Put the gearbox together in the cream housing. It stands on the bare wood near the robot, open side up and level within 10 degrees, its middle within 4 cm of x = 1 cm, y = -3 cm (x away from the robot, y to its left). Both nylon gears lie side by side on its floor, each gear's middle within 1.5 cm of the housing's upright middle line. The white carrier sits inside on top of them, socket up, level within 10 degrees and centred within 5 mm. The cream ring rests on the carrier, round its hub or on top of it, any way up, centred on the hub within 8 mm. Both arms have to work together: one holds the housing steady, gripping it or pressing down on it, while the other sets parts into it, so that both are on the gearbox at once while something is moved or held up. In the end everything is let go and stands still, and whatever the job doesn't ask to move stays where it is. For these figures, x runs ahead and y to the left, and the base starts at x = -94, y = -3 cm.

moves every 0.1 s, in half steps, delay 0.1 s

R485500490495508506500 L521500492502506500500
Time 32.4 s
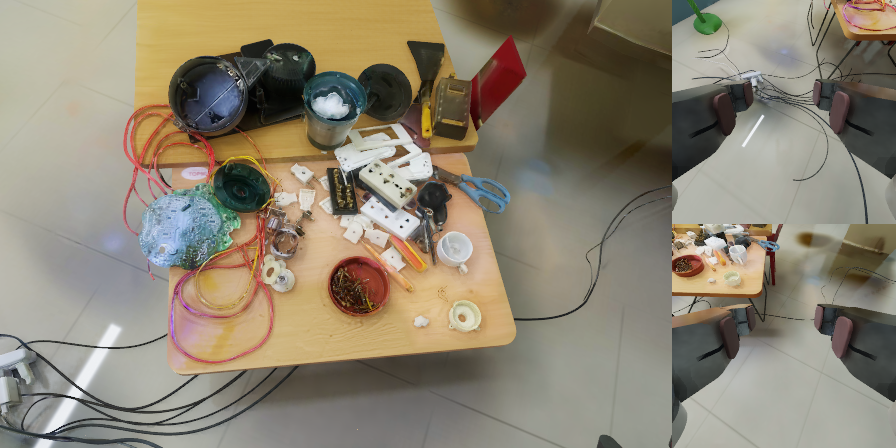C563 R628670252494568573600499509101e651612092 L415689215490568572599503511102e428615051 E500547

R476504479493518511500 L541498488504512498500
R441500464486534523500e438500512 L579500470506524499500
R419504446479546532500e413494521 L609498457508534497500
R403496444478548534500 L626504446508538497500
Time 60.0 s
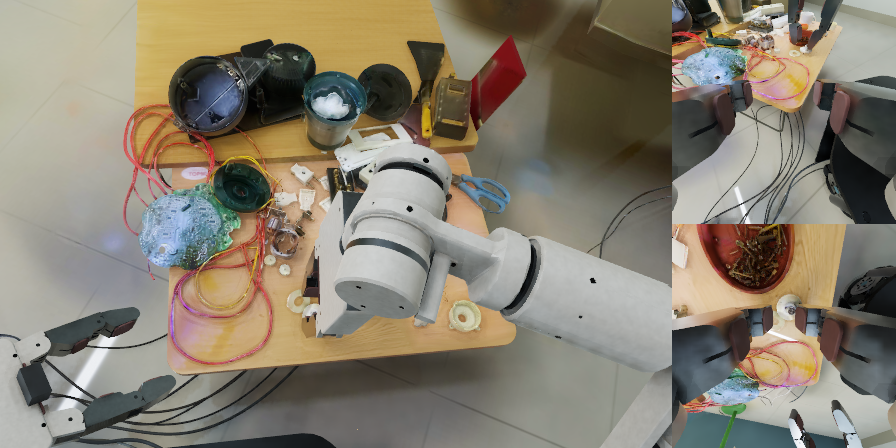C563 R511692304488599501500501400043e595589261 L451685283570555546555500417102e321590178 E500547

hold
hold
R500500500500500498524
R500500500500500496524
R498502498499500492507
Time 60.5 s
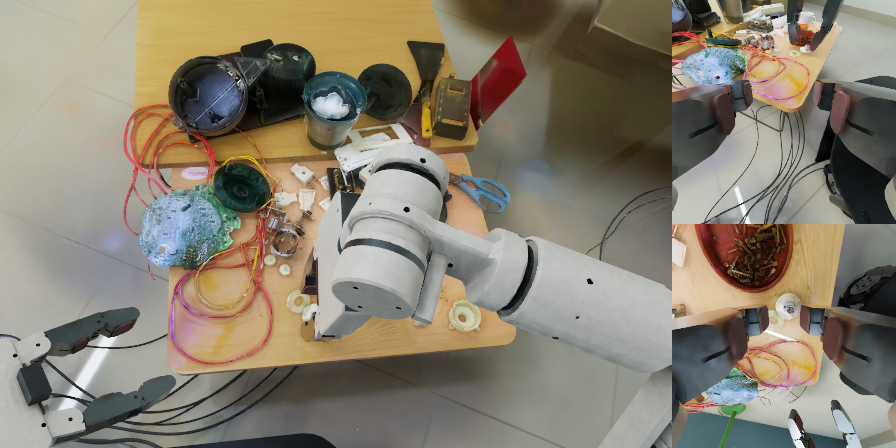C563 R511693303489599501500501400066e593589261 L451685283570555546555500417102e321590178 E500547

R500504496499500490500
R500502498501498488500
R500504498499500488500
R500508498499500490500
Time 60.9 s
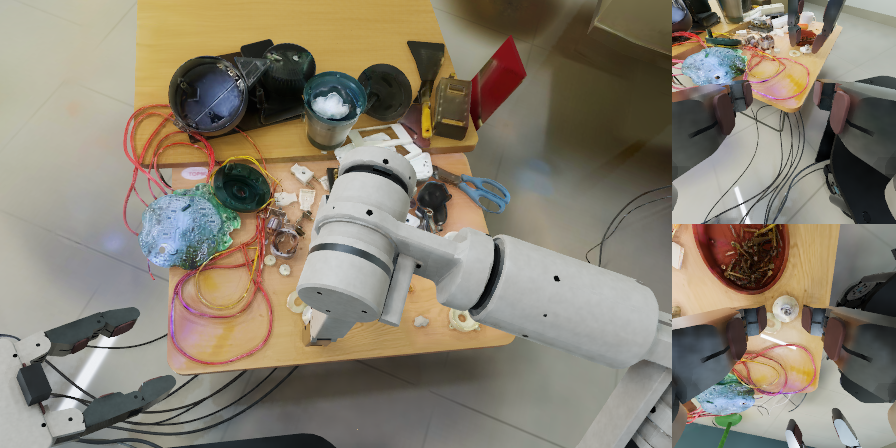C563 R512694303497600500501500400061e588588262 L451685283570555546555500417102e321590178 E500547

R504512498501500494506
R507514495
R507514495
R506512497
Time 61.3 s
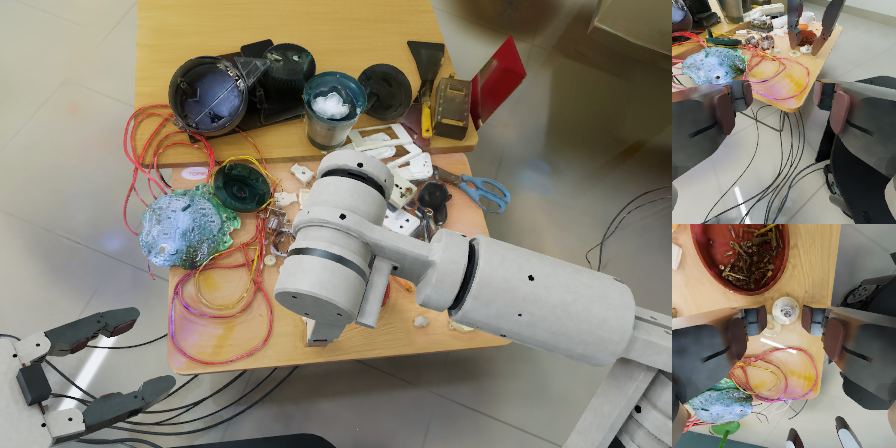C563 R512696303499600501501501400066e585587263 L451685283570555546555500417102e321590178 E500547

R504510498
R504508498500500498491
R502506500500500498488
hold
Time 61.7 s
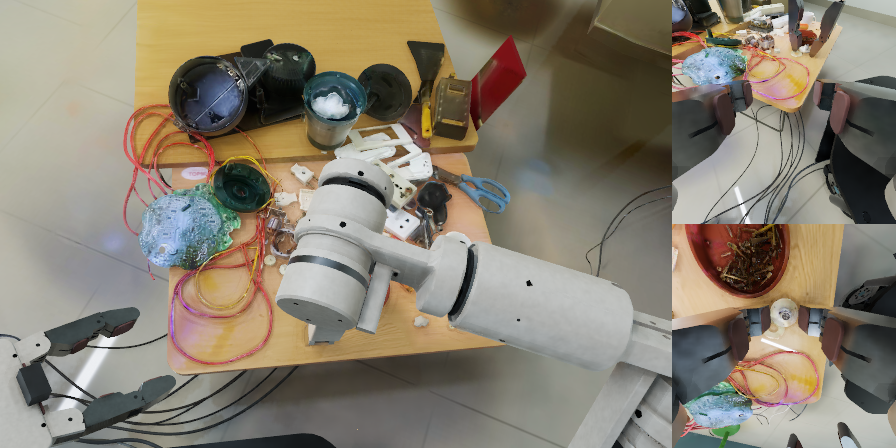C563 R513698303499600501501501400051e585588262 L451685283570555546555500417102e321590178 E500547

hold
R502502496500500500491
R502500498500500500490
R502500500500500498506
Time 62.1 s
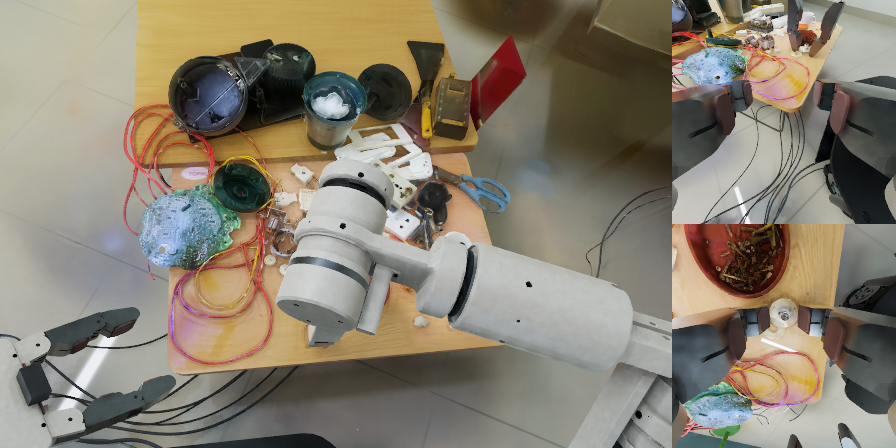C563 R513698303499600501501501400037e586588262 L451685283570555546555500417102e321590178 E500547

R502500500500500498505
hold
hold
R500490500500500500506
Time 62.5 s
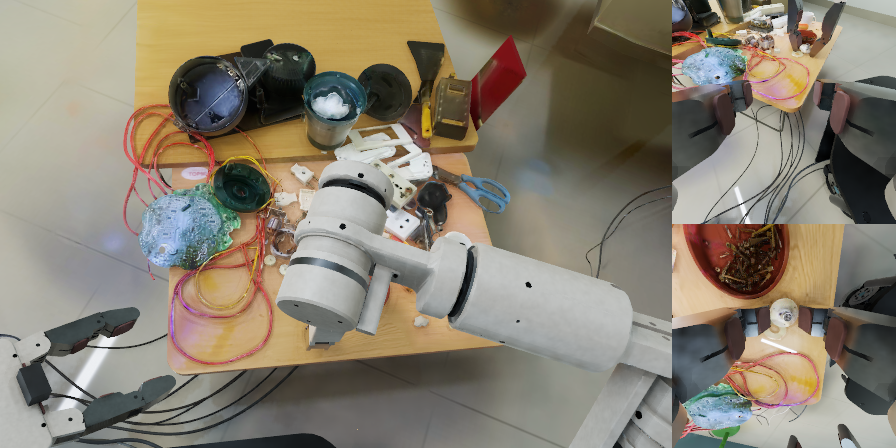C563 R513698303499600501501501400041e586588262 L451685283570555546555500417102e321590178 E500547

R500482500
R502466500
R506454501500504500500
R522464500500522500500
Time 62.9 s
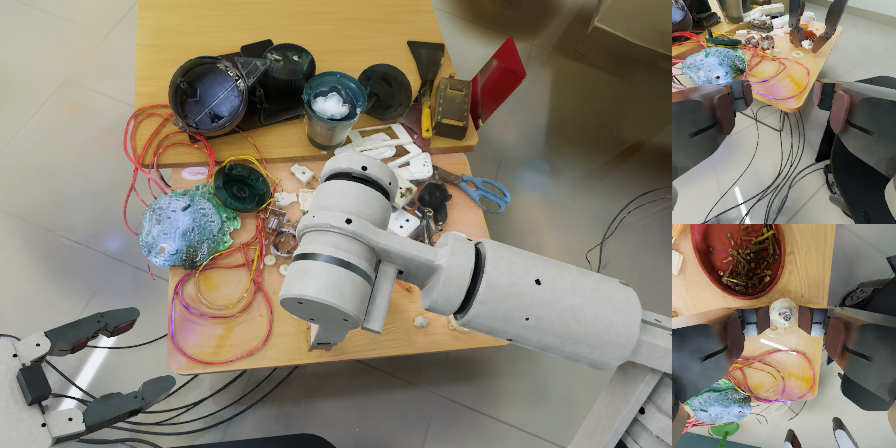C563 R514692302499600501500501400042e587588262 L451685283570555546555500417102e321590178 E500547

R540476498500538500500e522520480
R559490492500552498500e534532465
R568502487500564500500
R572506487500562500500
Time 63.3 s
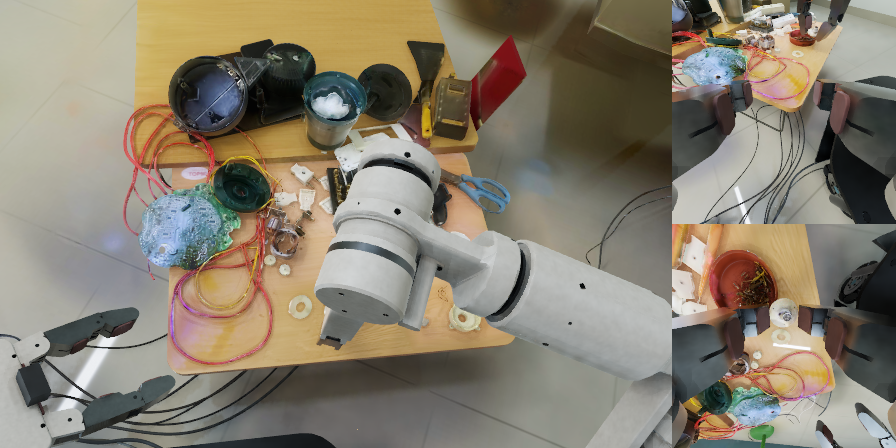C563 R524689301500600501462501407042e593592258 L451685283570555547555500417102e321590177 E500547

R571504489500560500500
R566506489498558500500
R566508489498556500500e525530450
R549514491500538500500e517526457
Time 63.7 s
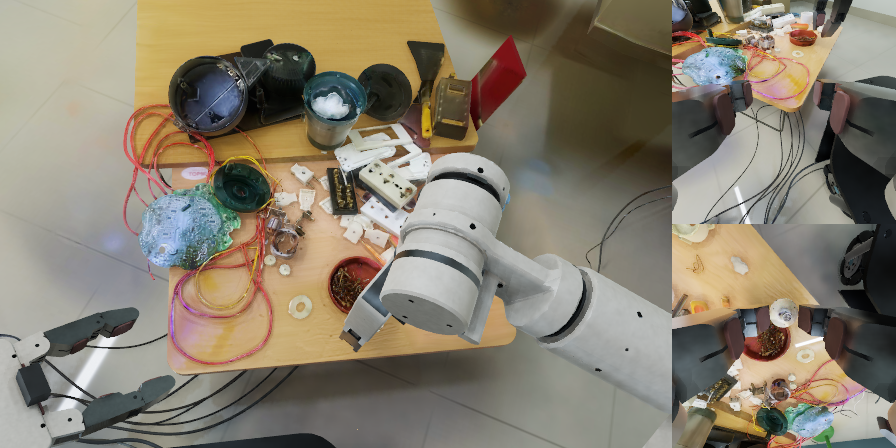C563 R539690300500600501426501433042e601597250 L451685283570555547555500417102e321590177 E500547

R530520487500522500500
R517516492500510500500
R509512493
R504508496
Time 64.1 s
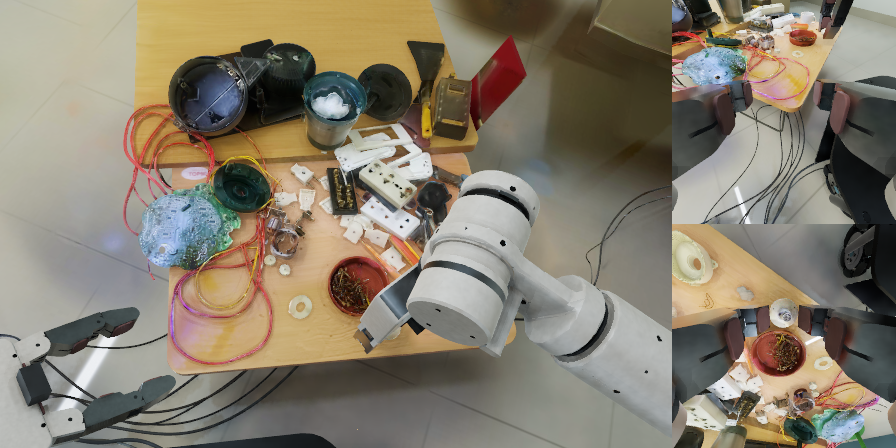C563 R544693298500600501420500441042e604600245 L451685283570555546555500417102e321590178 E500547

R502504496
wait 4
R502504500
R504508498
R506512499
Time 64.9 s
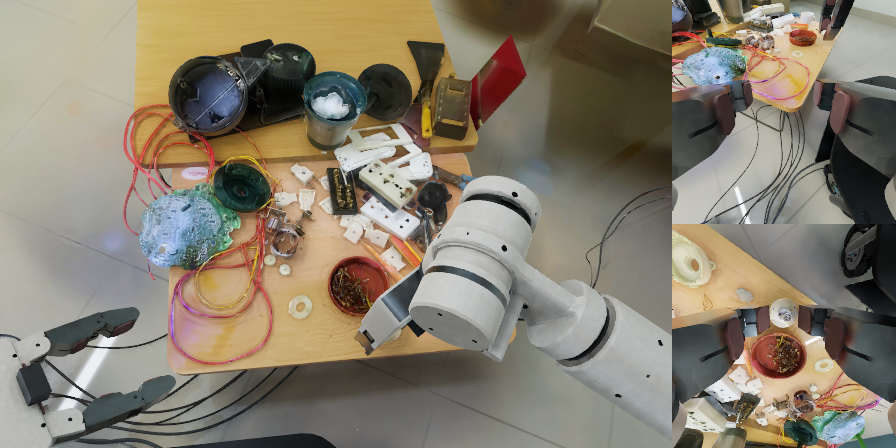C563 R544694297500600501420500441042e604601244 L451685283570555546555500417102e321590178 E500547

R508516497
R506514497
R504512496
R502508498
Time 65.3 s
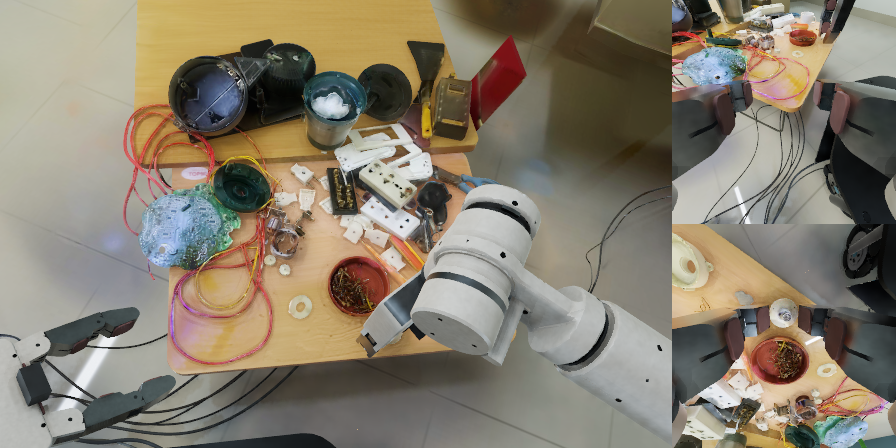C563 R545697297500600501420500441042e605601242 L451685283570555546555500417102e321590178 E500547

R502506498
R502502498500500500520
R502500498500500500520
R500500500500500500505
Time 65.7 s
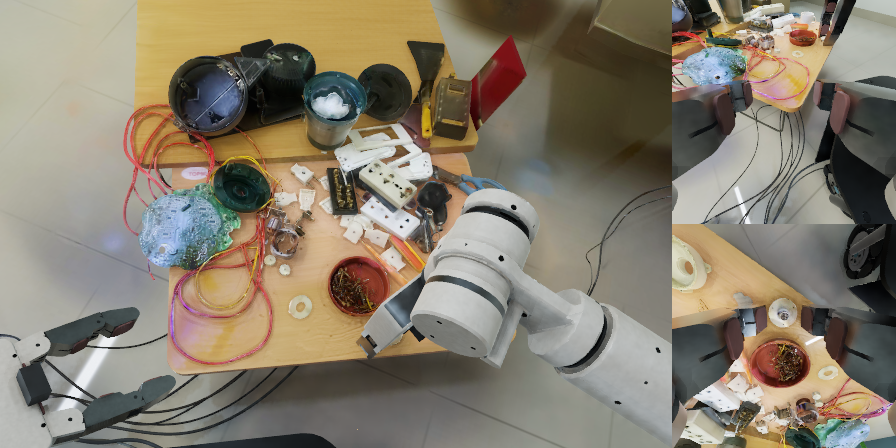C563 R546698297500600501420500441059e606601242 L451685283570555546555500417102e321590178 E500547

hold
R500490500
R500480500
R496464502
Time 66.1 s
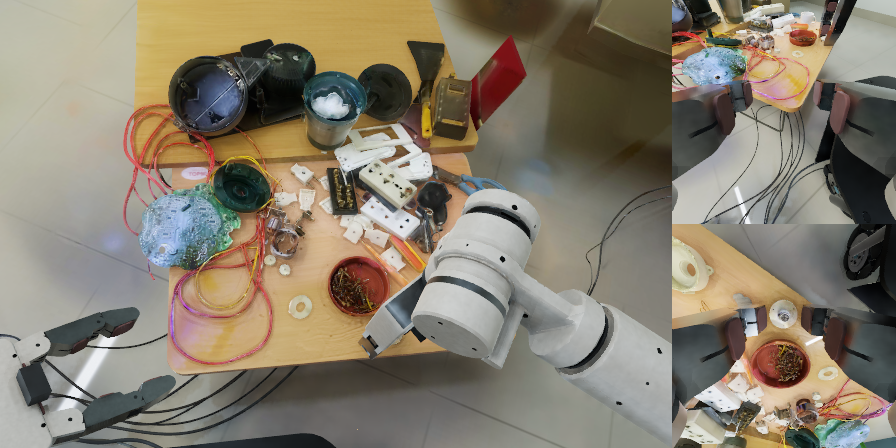C563 R546697296500600501420501440054e605601243 L451685283570555546555500417102e321590178 E500547

R492450503500500500505
R463456512500500500484
R438468520500500500483
R413478525500498500510e417490530
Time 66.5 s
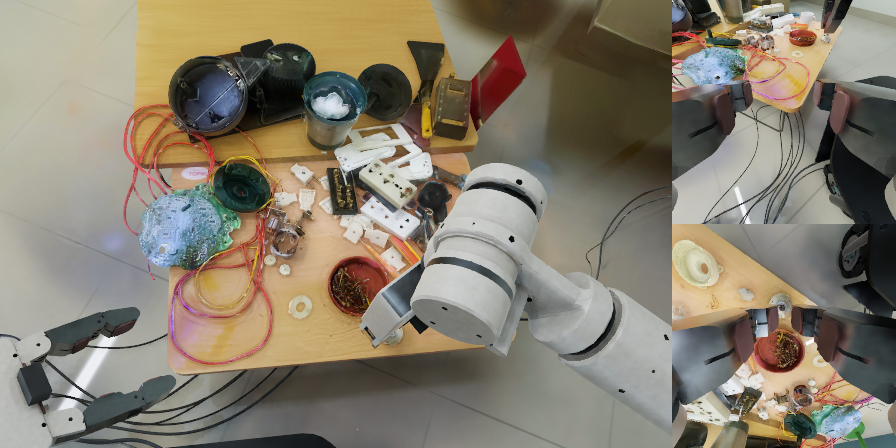C563 R540688298500600501419501441043e598599247 L451685283570555546555500417102e321590178 E500547

R403486528e405488527
R396492532500512502483
R400496538500526502485
R407502543500540500500
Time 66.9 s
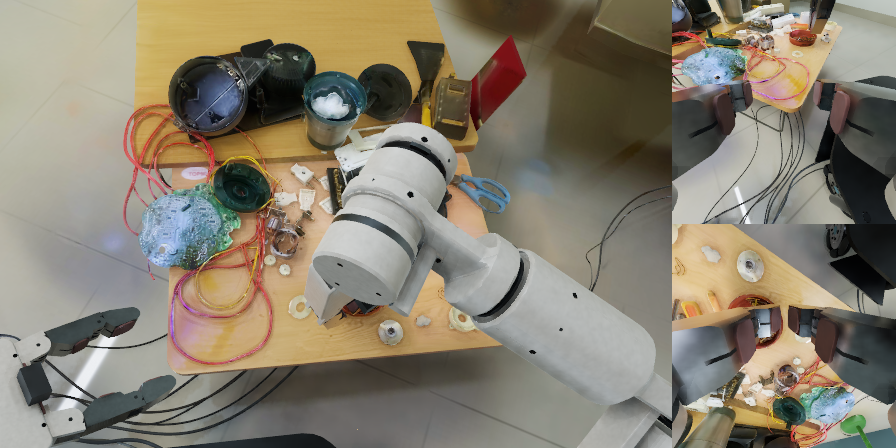C563 R520687305500600500414500449021e580595253 L451685283570555546555500417102e321590178 E500547

R413506545500552500500
R426508539500550500500
R436510532500546500500
R468512515500528500500
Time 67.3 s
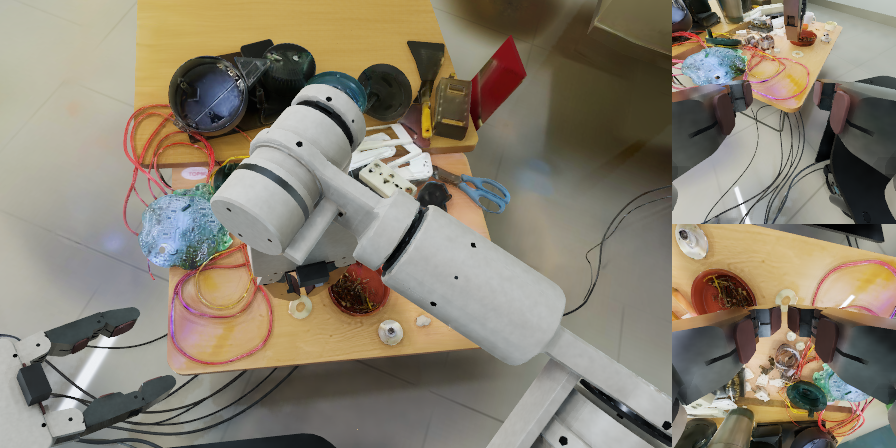C563 R504689313500600500401500484020e565589257 L451685283570555546555500417102e321590178 E500547

R494512497500510500500e509492511
R505512492e525498513
R512510497
R506506497
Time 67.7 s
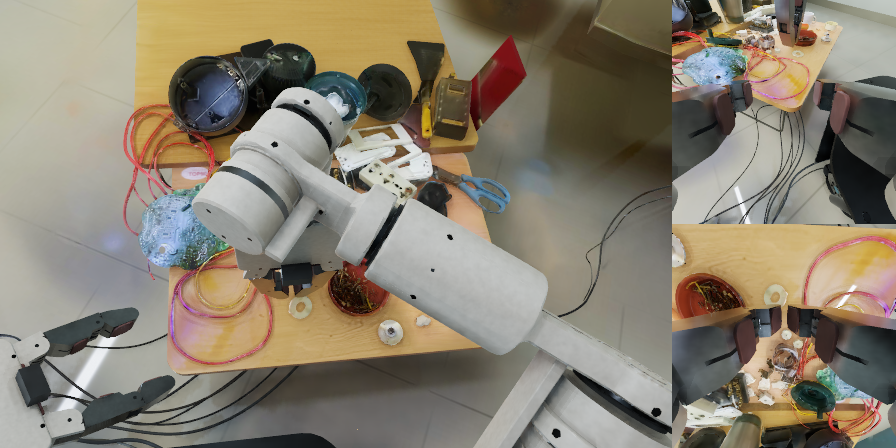C563 R504691313500600500401500488019e564587259 L451685283570555547556500417102e321590177 E500547

R502504496
Re509494509
Re509492511
R504498502
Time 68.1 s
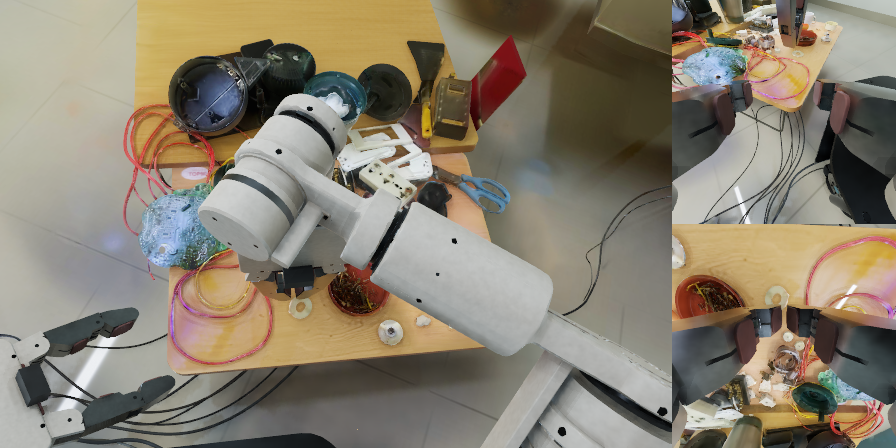C563 R504692312500600500401500488018e565587259 L451685283570555547555500417102e321590177 E500547

hold
hold
hold
hold
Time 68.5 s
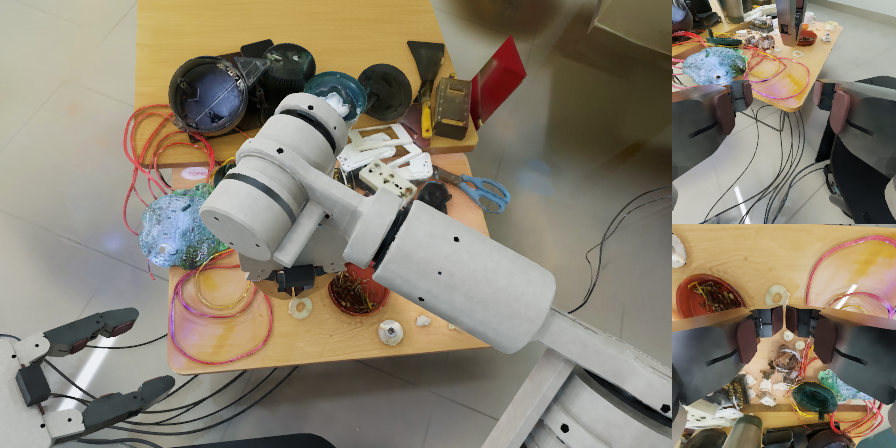C563 R504692312500600500401500489019e566587259 L451685283570555547555500417102e321590177 E500547

hold
hold
hold
hold
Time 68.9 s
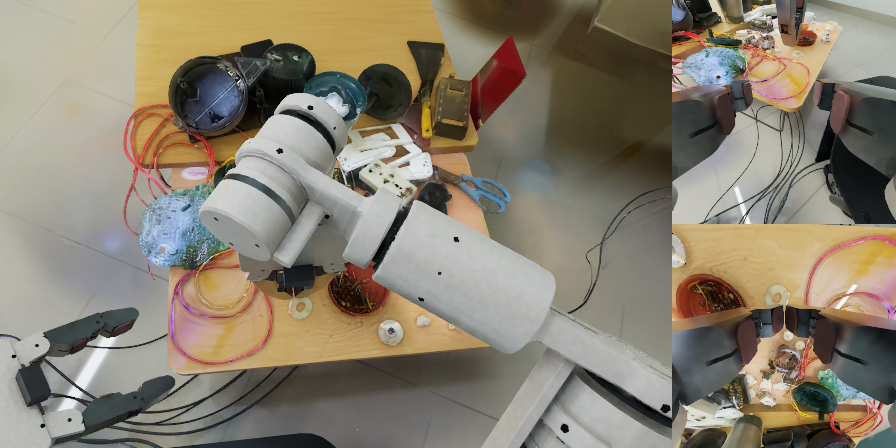C563 R504692312500600500401500489021e566587259 L451685283570555547555500417102e321590177 E500547

hold
hold
hold
hold
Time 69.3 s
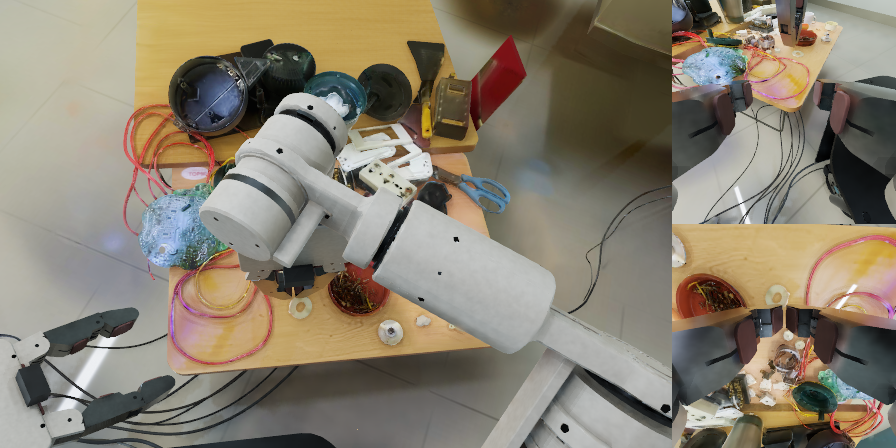C563 R504692312500600500401500489022e566587259 L451685283570555547555500417102e321590177 E500547

hold
hold
hold
hold
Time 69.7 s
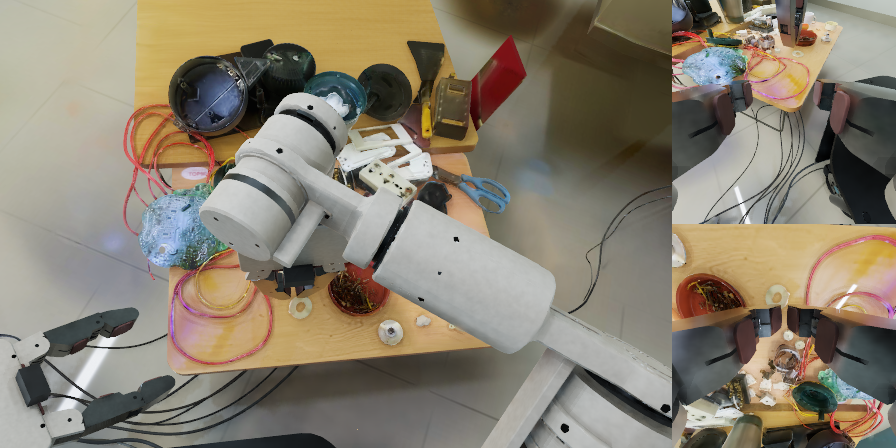C563 R504692312500600500401500489022e566587259 L451685283570555547555500417102e321590177 E500547

hold
hold
hold
hold
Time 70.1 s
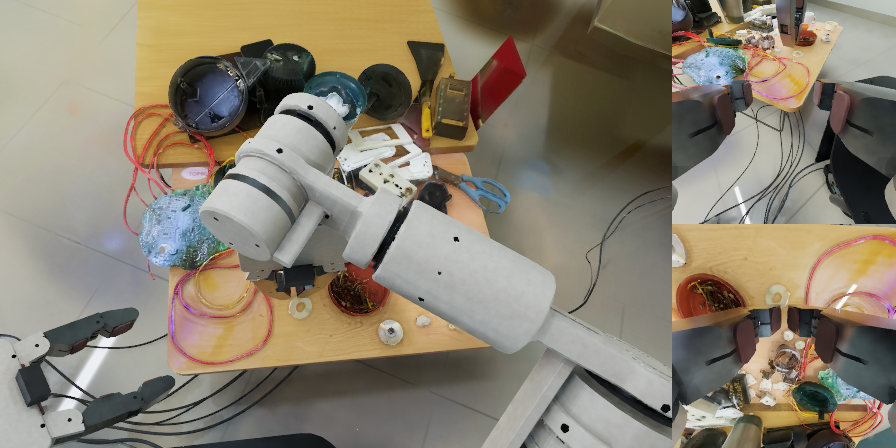C563 R504692312500600500401500489021e566587259 L451685283570555547555500417102e321590177 E500547

hold
hold
hold
hold
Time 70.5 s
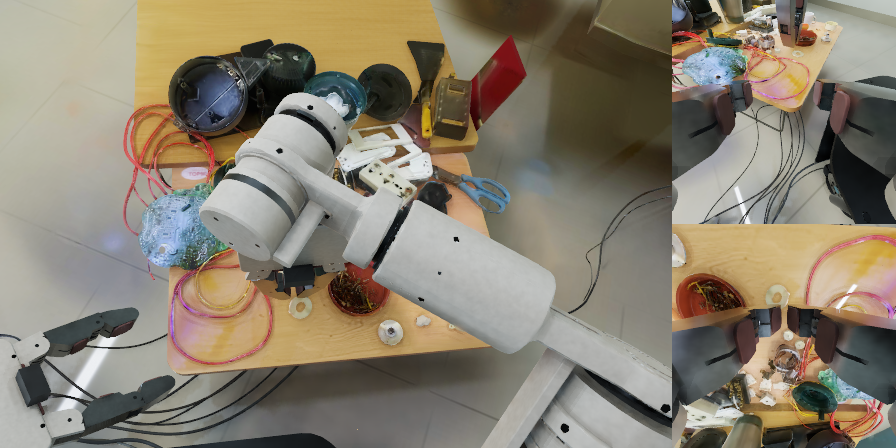C563 R504692312500600500401500489019e566587259 L451685283570555547555500417102e321590177 E500547

hold
hold
hold
hold
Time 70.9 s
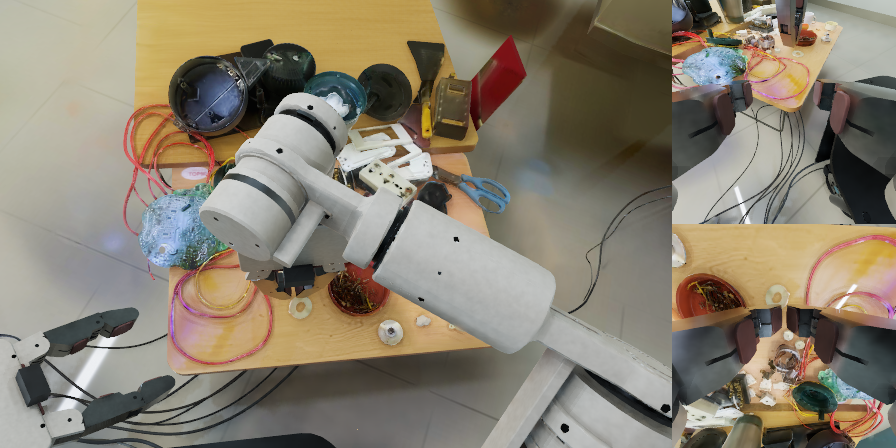C563 R504692312500600500401500489018e566587259 L451685283570555547555500417102e321590177 E500547

hold
hold
hold
hold
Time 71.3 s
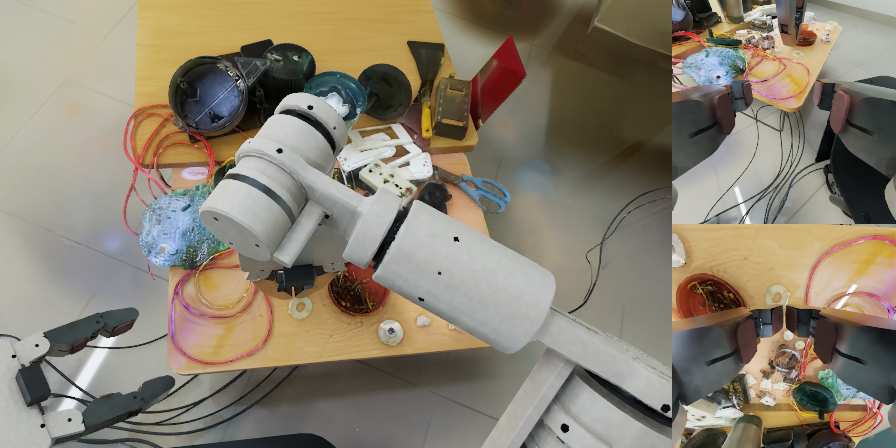C563 R504692312500600500401500489019e566587259 L451685283570555547555500417102e321590177 E500547

hold
hold
hold
hold
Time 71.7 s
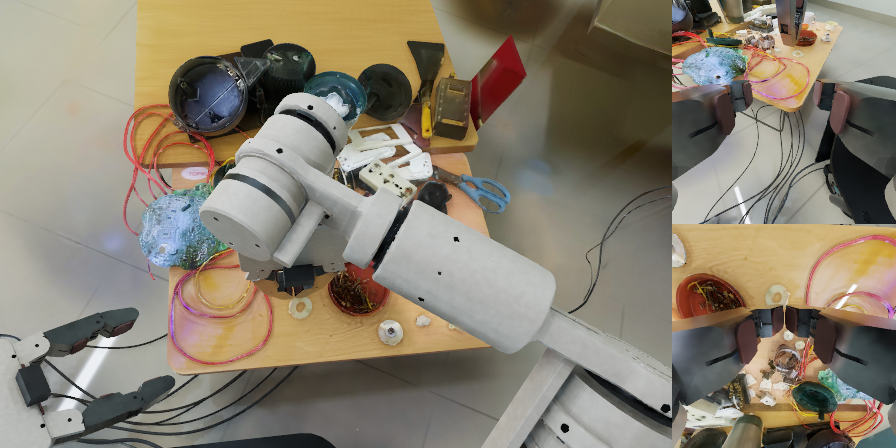C563 R504692312500600500401500489021e566587259 L451685283570555547555500417102e321590177 E500547

hold
hold
hold
hold
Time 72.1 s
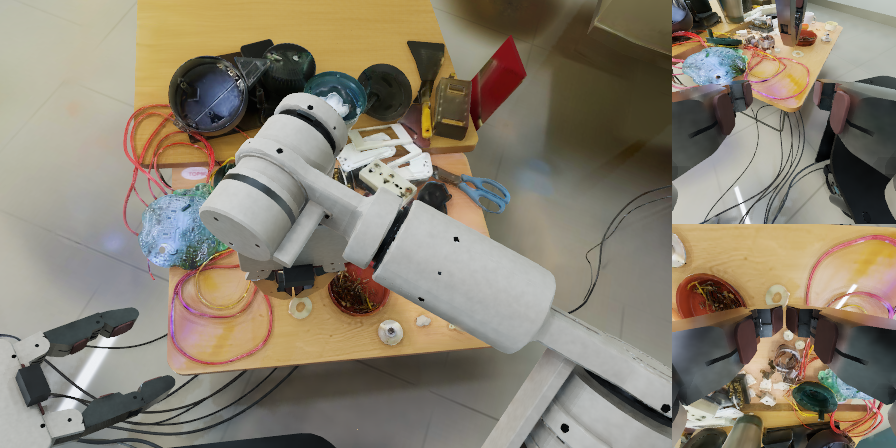C563 R504692312500600500401500489022e566587259 L451685283570555547555500417102e321590177 E500547

hold
hold
hold
hold
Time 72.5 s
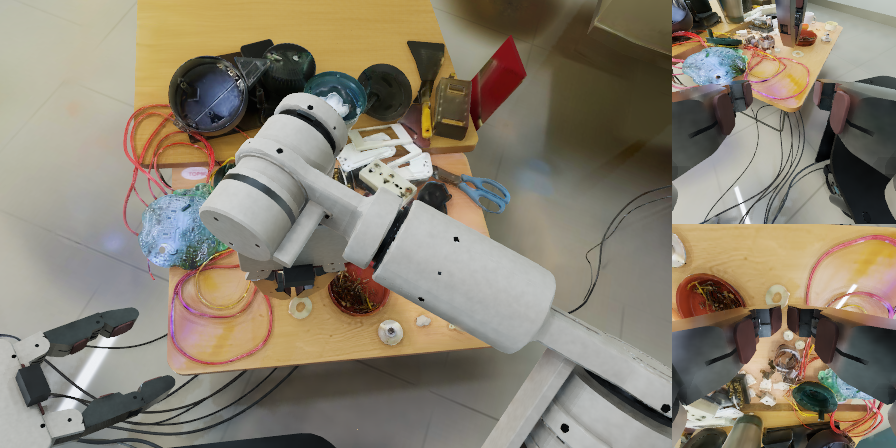C563 R504692312500600500401500489022e566587259 L451685283570555547555500417102e321590177 E500547

hold
hold
hold
R502504498
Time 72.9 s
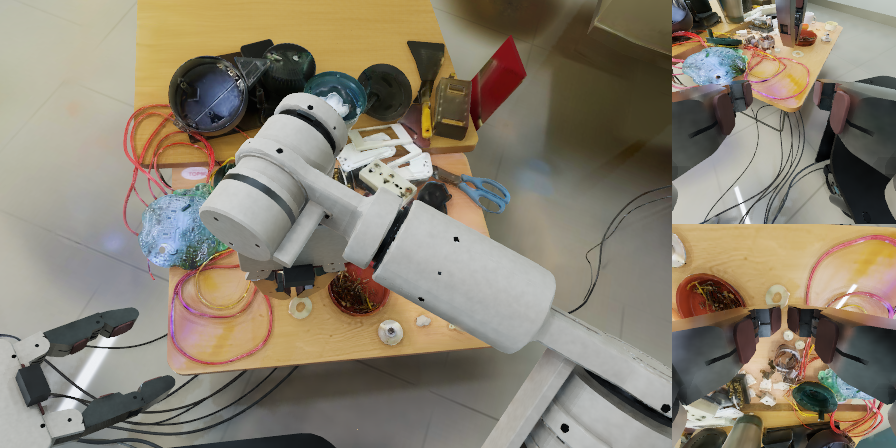C563 R504692312500600500401500489021e566587259 L451685283570555547555500417102e321590177 E500547

R505508494
R507514489
R510518485
R512522481e524506501
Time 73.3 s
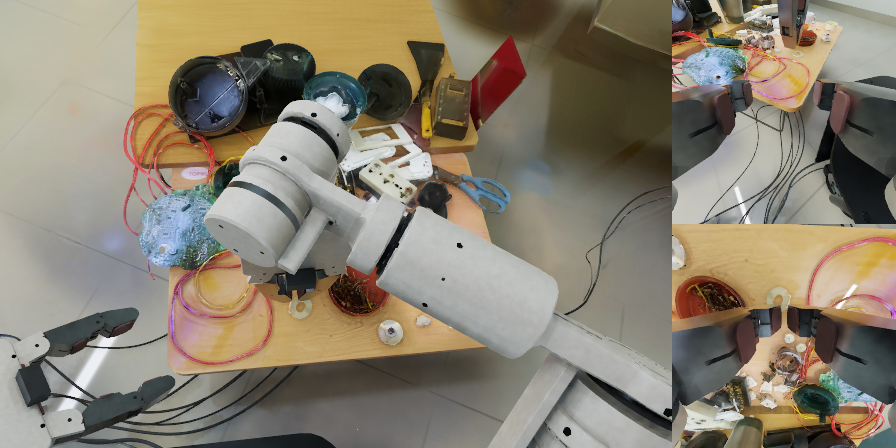C563 R505694311500600500401500489019e568588259 L451685283570555547555500417102e321590177 E500547

R512522481e526506503
R513518487
R509516491
R505512492
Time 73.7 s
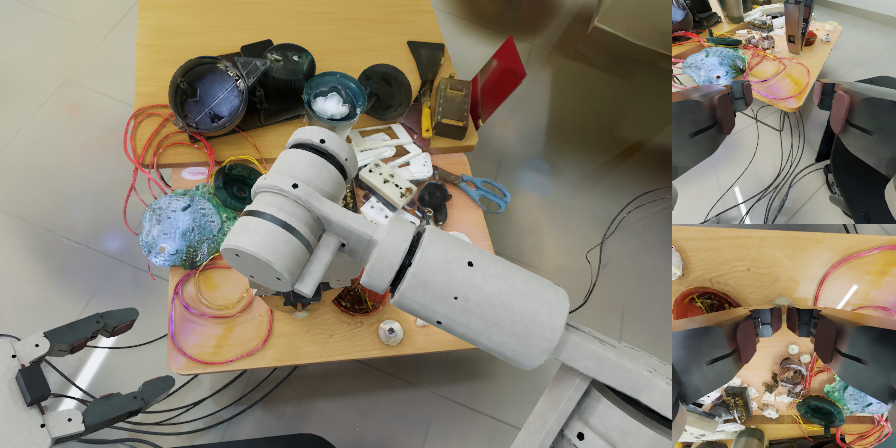C563 R507698308500600500401500489018e571590258 L451685283570555547555500417102e321590177 E500547

R504508496
R502506496
R502506496e509494509
R503504492e513494509
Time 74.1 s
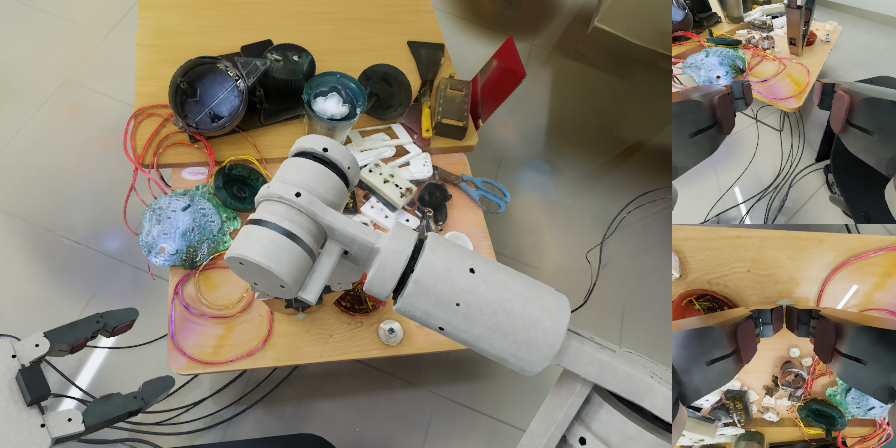C563 R507699308500600501401500488019e573590257 L451685283570555547555500417102e321590177 E500547

R507502491
R508502483
R508502479
R511502475
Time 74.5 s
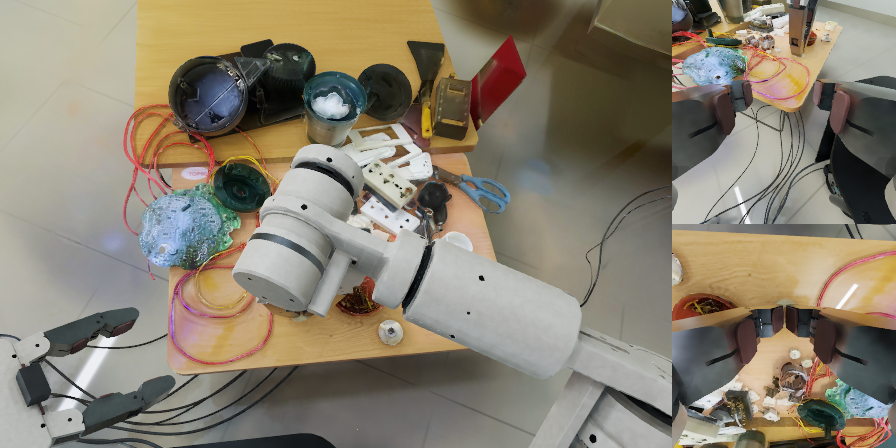C563 R508699305500600502401500488019e576591257 L451685283570555547555500417102e321590177 E500547

R513502471
R515504469
R515504469
R519502476
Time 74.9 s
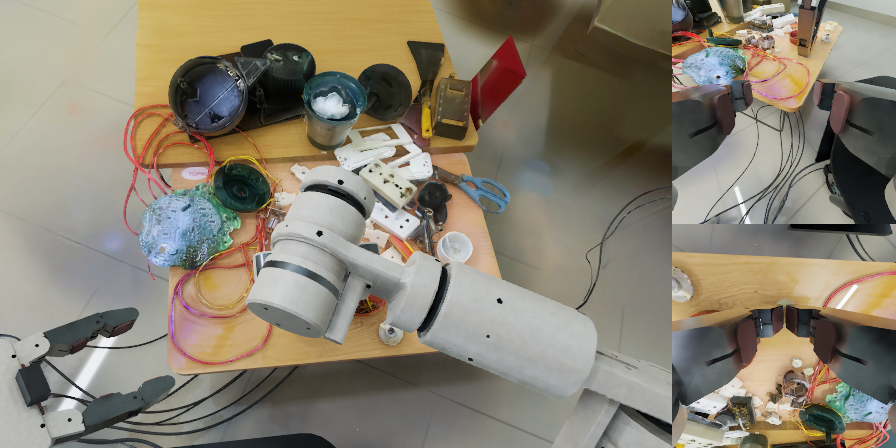C563 R511699300500600502401500488019e580594255 L451685283570555547556500417102e321590177 E500547

R520502478
R524502480
R528504481
R528502483
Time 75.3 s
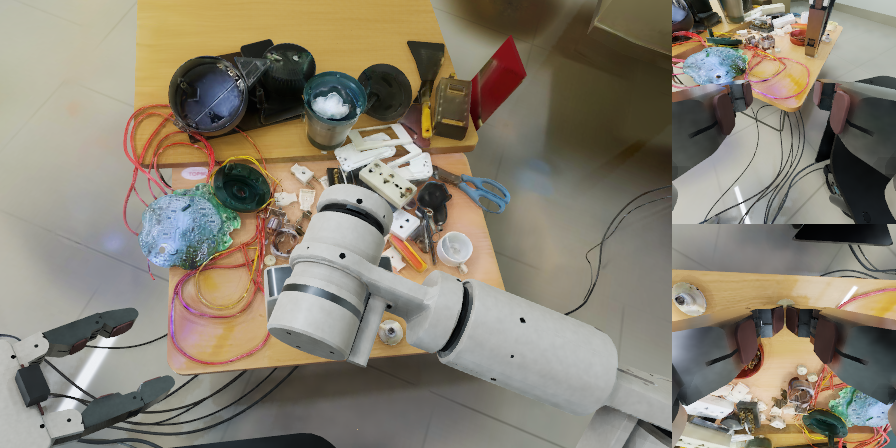C563 R515699296499600502401500488019e584596252 L450685283570555547556500417102e321590177 E500547

R530502483
R530504483
R528504485
R528502487
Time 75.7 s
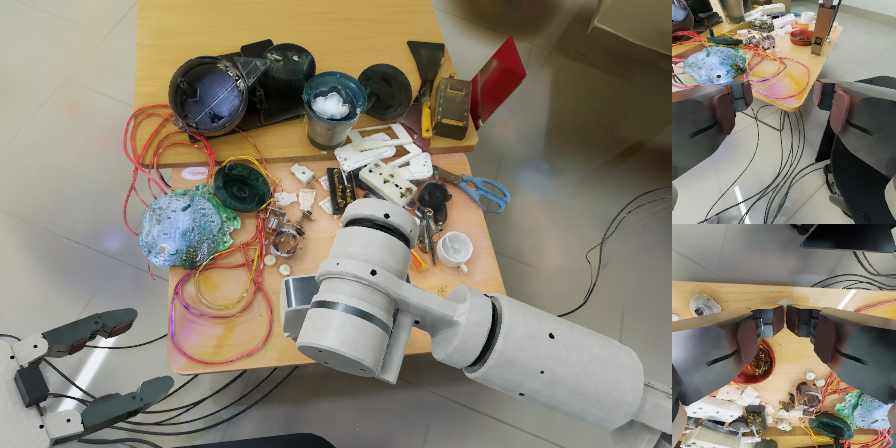C563 R519699294499600502401500488019e589598251 L450685282569555547556500417102e321590176 E500547

R529502489 B500500494
R531504490 B500500492
R531502492 B500500490
R529502492 B500500489
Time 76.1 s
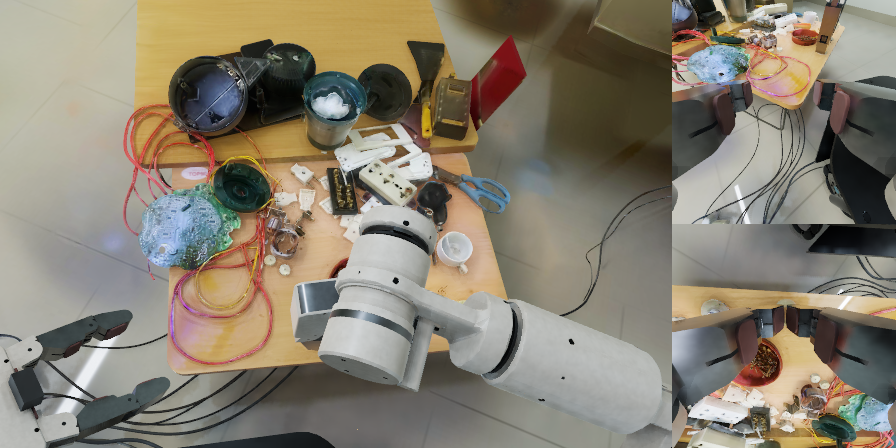C563 R523699293499600501401499486019e594599250 L448685282569555548557500418102e321590173 E500547

R527504491 B500500487
R523500493 B500500485
R517498494 B500500484
R510484497 B500500483
